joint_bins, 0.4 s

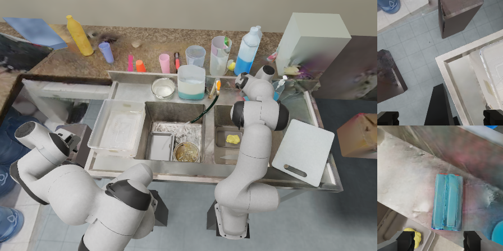R joints -2 43 -11 -92 22 145 -9, 718 -392 123, 22 5 -97, 46 -89 6, 46. L joints 43 -44 24 -159 18 116 30, 118 547 313, 0 0 -100, 93 -38 0, 78. Camera -178 -27 1195, 50 3 -87, 6 -100 0

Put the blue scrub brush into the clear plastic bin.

128 136 127 142 127 123 133 156 128 128 128 128 128 128 128 255
